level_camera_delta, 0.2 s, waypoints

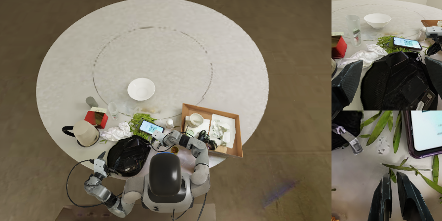R -23 1126 371, -29 94 20, 55 0 83, 8. L -282 965 250, 35 24 91, 94 -4 -35, 82. Camera 1140, 0 88 48, 100 0 0

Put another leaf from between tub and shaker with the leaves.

R501496492498500500496 L500500500500500500500
